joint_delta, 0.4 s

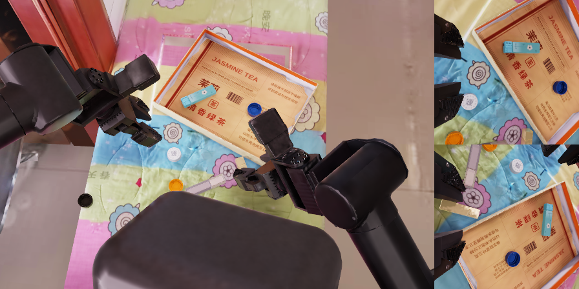R joints -16 -20 30 -122 -38 84 -12, 405 -36 73, 42 35 -84, 64 -77 0, 41. L joints -57 54 -71 -101 45 53 -23, 472 187 71, 22 -38 -90, -86 -51 0, 32. Camera 51 3 1002, 39 4 -92, 10 -99 0

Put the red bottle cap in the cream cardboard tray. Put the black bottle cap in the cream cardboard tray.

R734445476289455484366507 L622724524337486380491514
